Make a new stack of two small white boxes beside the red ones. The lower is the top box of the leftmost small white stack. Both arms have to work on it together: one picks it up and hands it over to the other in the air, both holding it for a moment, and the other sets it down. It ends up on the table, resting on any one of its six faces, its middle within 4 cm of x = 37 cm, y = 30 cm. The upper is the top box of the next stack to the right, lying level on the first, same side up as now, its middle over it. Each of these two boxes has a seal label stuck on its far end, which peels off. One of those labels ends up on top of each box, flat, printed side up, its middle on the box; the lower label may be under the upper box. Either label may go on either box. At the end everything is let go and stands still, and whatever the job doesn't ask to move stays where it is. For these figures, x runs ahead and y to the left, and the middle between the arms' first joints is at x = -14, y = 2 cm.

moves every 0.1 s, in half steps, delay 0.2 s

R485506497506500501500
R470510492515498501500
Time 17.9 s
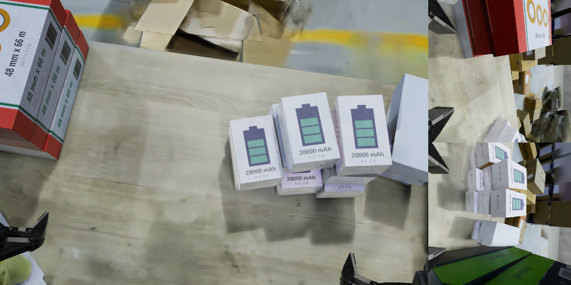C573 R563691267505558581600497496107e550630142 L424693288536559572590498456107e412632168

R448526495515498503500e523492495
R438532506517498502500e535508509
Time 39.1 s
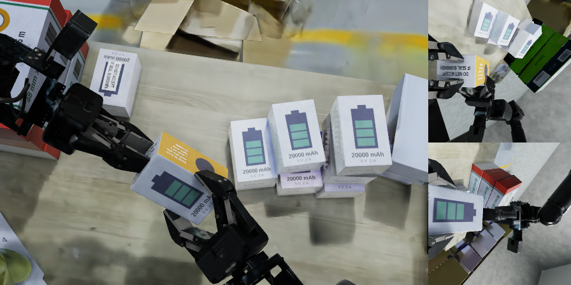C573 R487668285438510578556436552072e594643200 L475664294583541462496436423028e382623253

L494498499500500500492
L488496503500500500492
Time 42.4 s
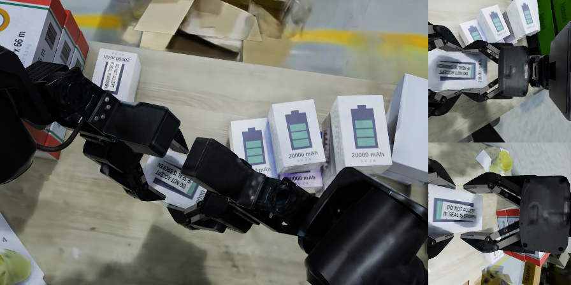C573 R487677288433568530541500591072e582647221 L484670290553581475457501410077e384620259

L496532501497498497500
L498538500
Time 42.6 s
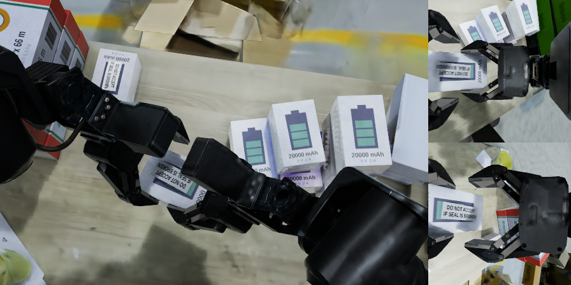C573 R487677288433568530541500591072e582647221 L484670290554580475457501410088e384620259

L496544499497498497500
L498542498497500495500
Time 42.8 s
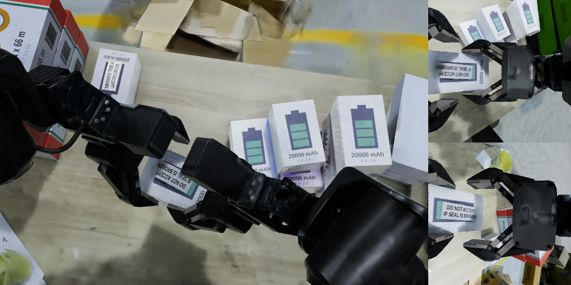C573 R487677288433568530541500591072e582647221 L484673290555580475457502410089e384621258

L496536499
L498528500
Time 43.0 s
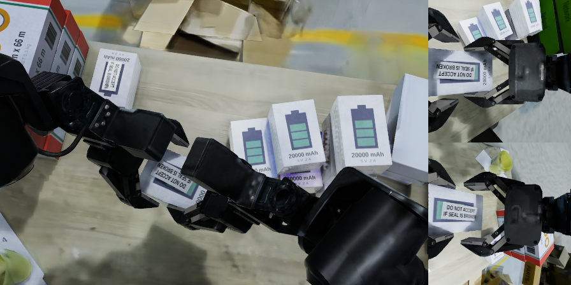C573 R487677288433568530541500591072e582647221 L483677290557578475457502410089e384622257

L500516500500500498466
L500508500498500498466
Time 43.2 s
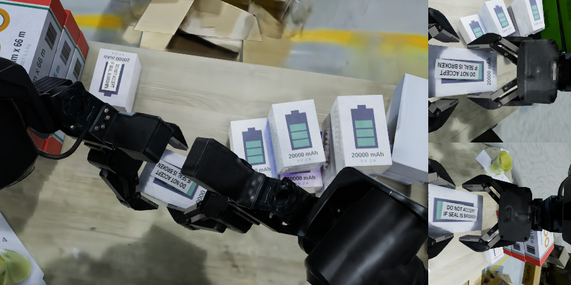C573 R487677288433568530541500591072e582647221 L483681290557578474457501410089e384623256

L500504500498498500475
L500502502500498500483
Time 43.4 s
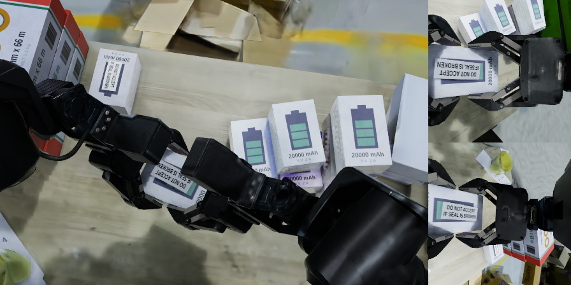C573 R487678288433568530541500591072e582647221 L483682290557578474457501410077e384623256

L500500502500498500483
L500500502500498500483
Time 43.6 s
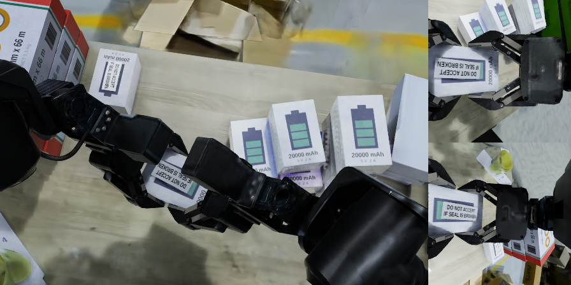C573 R487678288433568530541500591072e582647221 L483682290557578473457501410073e384623256

R500498500500500502520
R500498498500500502520
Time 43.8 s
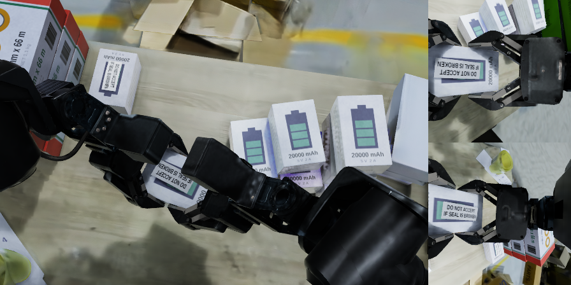C573 R487678288434568530541500591072e582647221 L483682290557577473457501410073e384623256

R502500498500500500515
R508510498
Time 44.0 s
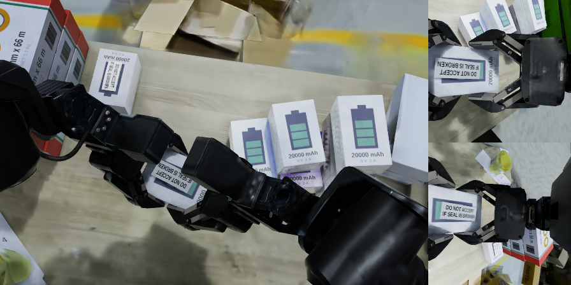C573 R486677288432567530541500591082e582647221 L483682290557578474458501409073e384623256

R515500495 L486498509500494500490
R523490493 L473500516500488500490
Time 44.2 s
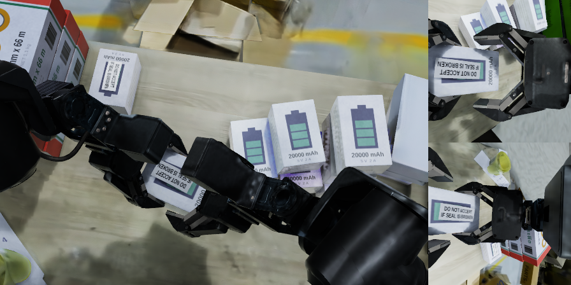C573 R486676288432567530541500591091e582646221 L483682290557578474458500409073e384623255

R538478485500508500500 L464502533500472500490
R553474480500516498500 L464502541498460498490
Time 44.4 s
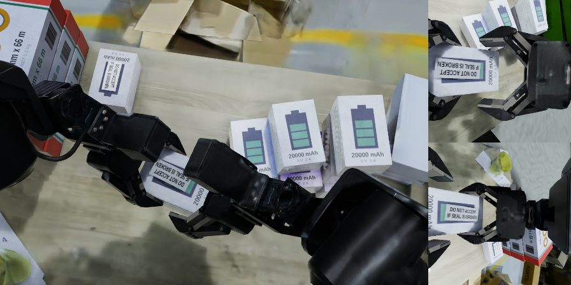C573 R488676287433568530541500591091e583646220 L481682291558578475460500408073e383623255

R563478471498524498500 L471504552498452500490
R568480472500530500500 L482504555498446500490
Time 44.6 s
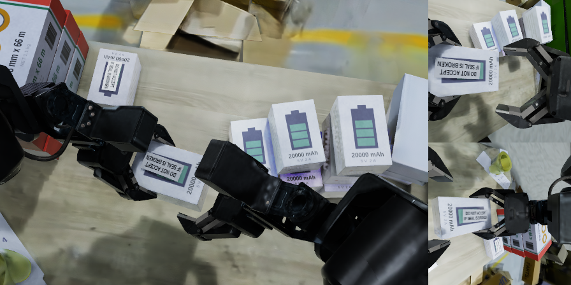C573 R493673285435568533546500589091e585646216 L477683296562577485476500403073e380621252

R557488473498526500500 L488500556500444498490
R545492473496520501500 L490500556500446498490
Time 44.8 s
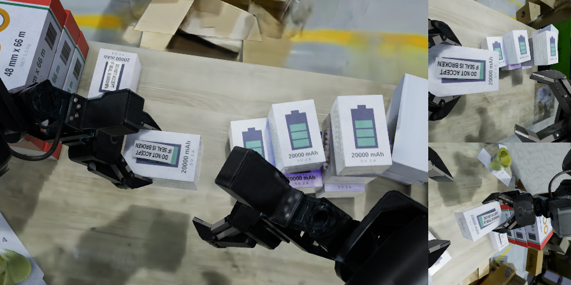C573 R499671284438568539553499585091e586647211 L475684301563578494492499400073e379621251

R526496486498512502500e509496469 L490500556498446498490
R507498494e512492491 L490498558498444498490e537560475
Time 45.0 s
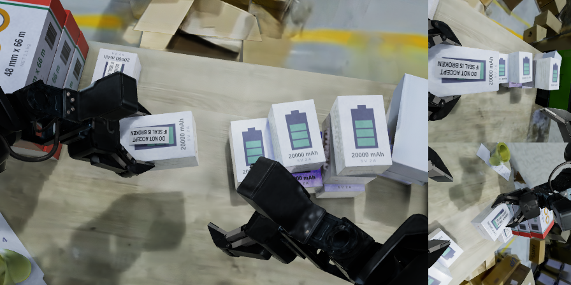C573 R504669281442568544560500580091e586648204 L473685307563578507513499401073e380623249

R507502503 L491498559499444496490e549570473
R505502503 L492498557499444494490
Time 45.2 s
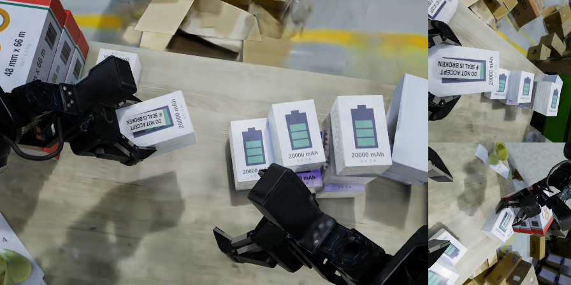C573 R506669280442568545562501578091e586647201 L471685313559578519533498406073e383627248

R502502502 L485504559498442498490
L483504561500442498490
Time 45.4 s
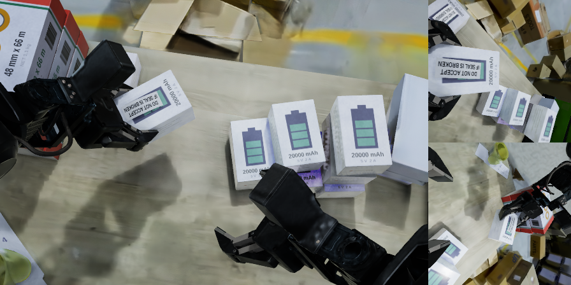C573 R506669280442568545562501578091e587647202 L470686319554578531552498415073e388634245

L470514560500444498490
Re512492510 L454528560498442498490
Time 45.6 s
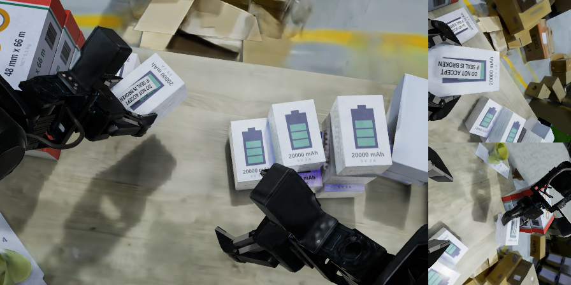C573 R506669280442568545562501578091e587647201 L468687325546579542569498428073e396641243

Re515490511 L439540559497442503490
R505500503 L439544557497444503490
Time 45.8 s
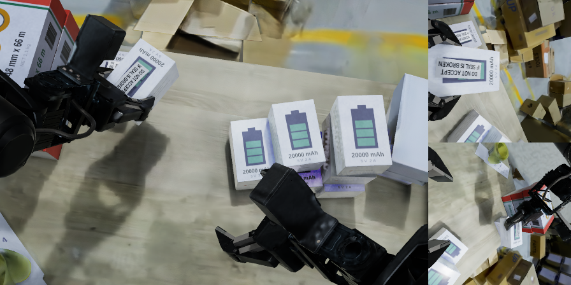C573 R506669280442568545562501578091e588647202 L464689332536579550583499444073e405647241

L451542546497456503490e546514506
L464536539498466500490e525504511
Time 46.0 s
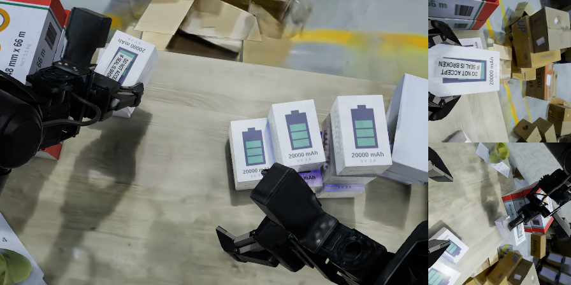C573 R506669280443568546563501578091e589646202 L457694337523580556593500462073e413651240

L479532523500482500490
Re515490513 L496526509
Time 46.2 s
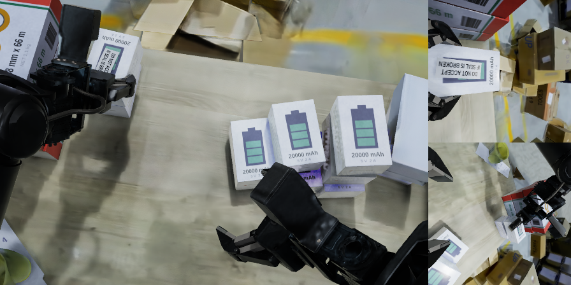C573 R506669280443568545562501578091e589646202 L452698341513581557597501477073e417653241

Re518488514 L503518503
R505500505 L502514502
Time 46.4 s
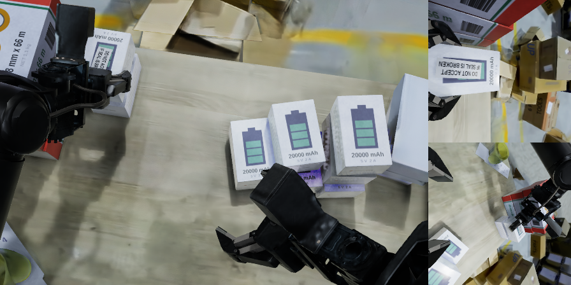C573 R506669280442568545562501578091e590645203 L450702343510581558598501482073e418653241

L500504502
Le488496503
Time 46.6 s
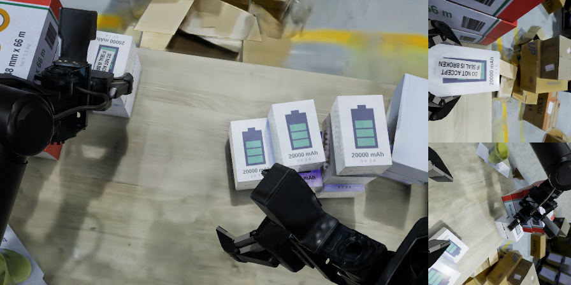C573 R506669280443568546562500578091e591645203 L450703343510581558598500482073e418653241

Le486496503
hold
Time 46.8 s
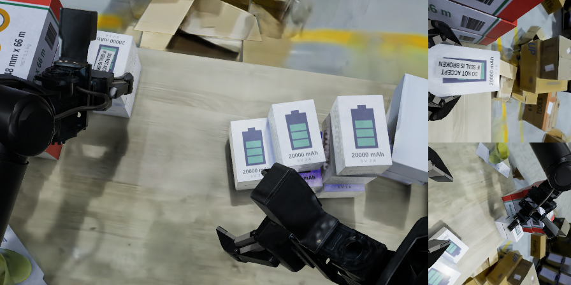C573 R506669280443568545562501578091e591644204 L451704344510581558598500482073e417653241

hold
hold
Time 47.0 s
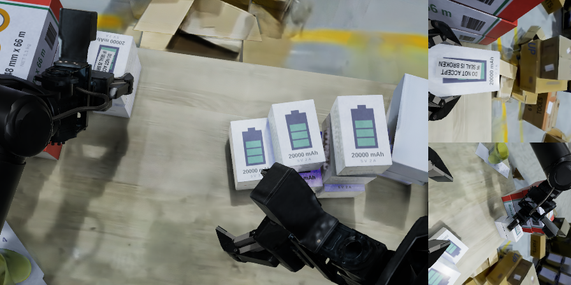C573 R506669280442568545562501578091e591644204 L450704343511581558598500482073e417652241

hold
L500500502500500500514
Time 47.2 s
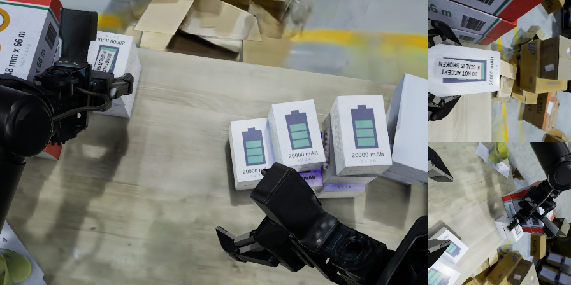C573 R506669280442568545562501578091e591644204 L450704343510581558598500482073e416652241

L500500500500500500514
L499488496500500500511
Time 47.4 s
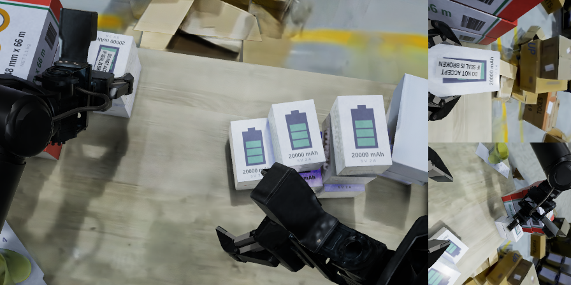C573 R506669280442568545562501578091e591644204 L451704344510581558598500482073e416652241

L498478490
L500462482
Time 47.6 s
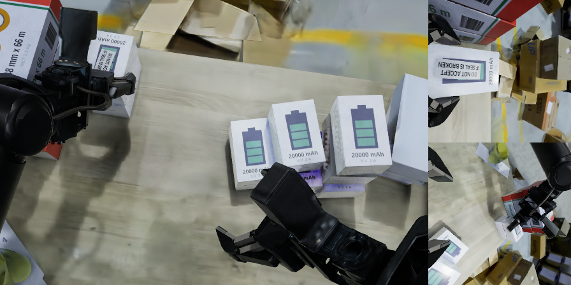C573 R506669280442568545562501578091e591644204 L450703344510581558598501482084e416652241

L502452473e490500490
L510446461e492502483
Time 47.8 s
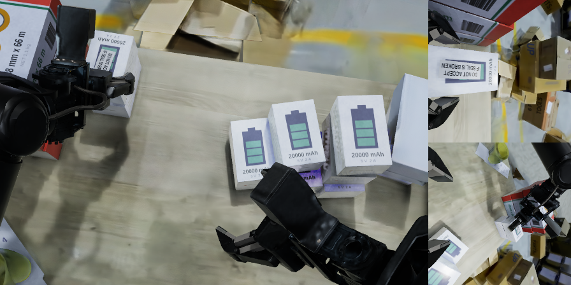C573 R506669280442568545562501578091e591644204 L450700342510581558598501482085e416652241

L507448451
L519452440
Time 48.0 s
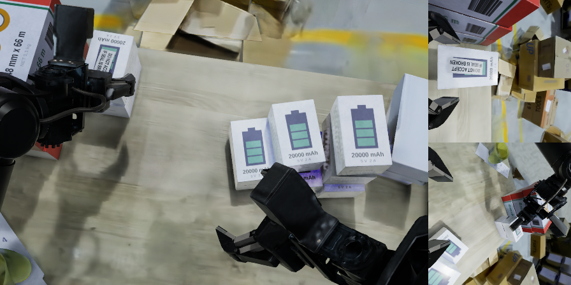C573 R506669280442568545562501578091e591644204 L451695339510581558598500482085e416653239

L522454436
L519464447e518510469
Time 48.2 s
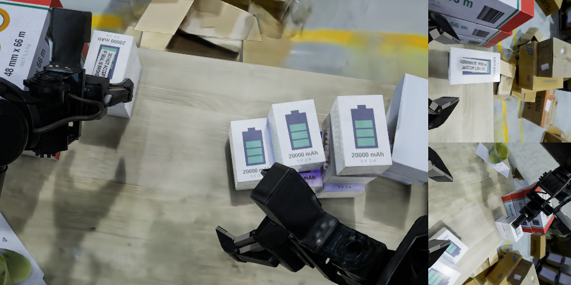C573 R506669280442568545562501578091e591644204 L452690334510581558598501482085e418654237

L515472458e505504478
L503490477
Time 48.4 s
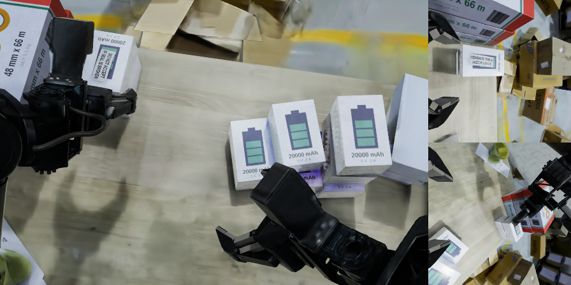C573 R506669280442568545562501578091e591644204 L455685328510581558598501481085e421655233

L502498491
hold
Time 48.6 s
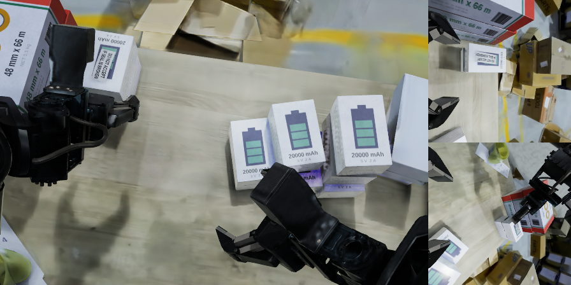C573 R506669280442568545562501578091e591644204 L456683324510581558598501482085e421656232

hold
hold
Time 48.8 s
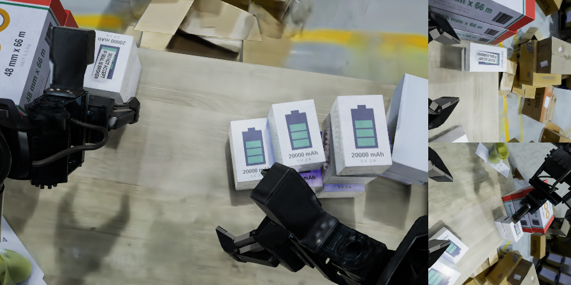C573 R506669280442568545562501578091e591644204 L456683324510581558598501482085e422656231

hold
hold
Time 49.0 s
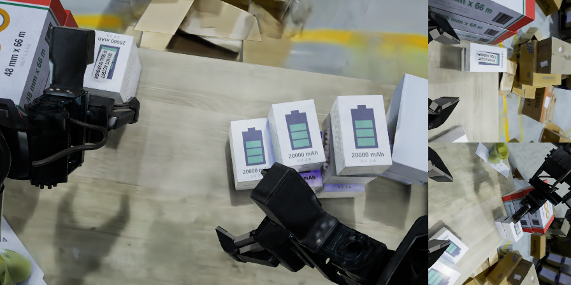C573 R506669280442568545562501578091e591644204 L456682324510581558598501482085e422656231

hold
hold
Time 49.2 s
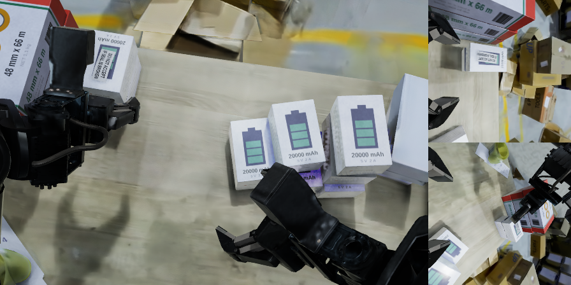C573 R506669280442568545562501578091e591644204 L456683324510581558598501482085e422656231

hold
hold
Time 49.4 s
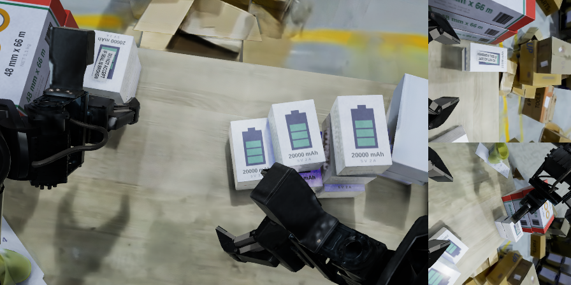C573 R506669280442568545562501578091e591644204 L456683324510581558598500482085e422656231

hold
hold
